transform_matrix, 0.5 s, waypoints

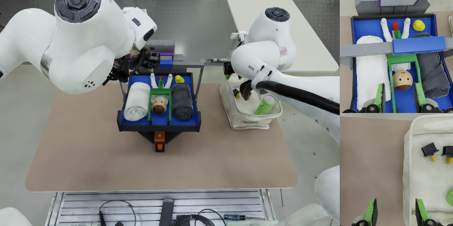R 614 -307 259, 26 2 -97, 8 -100 0, 51. L 465 61 446, 49 -19 -85, -11 -98 15, 39. Camera 0 2 897, 55 -3 -83, -2 -100 3
right matrix: 0.963 0.080 0.258 0.614 0.076 -0.997 0.025 -0.307 0.259 -0.004 -0.966 0.259; gripper: 0.051
left matrix: 0.863 -0.108 0.493 0.465 -0.017 -0.982 -0.186 0.061 0.505 0.152 -0.850 0.446; gripper: 0.039

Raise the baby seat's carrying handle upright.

right matrix: 0.962 0.080 0.259 0.614 0.077 -0.997 0.023 -0.307 0.260 -0.002 -0.966 0.259; gripper: 0.050
left matrix: 0.867 -0.107 0.487 0.449 -0.017 -0.983 -0.185 0.066 0.499 0.152 -0.853 0.461; gripper: 0.087
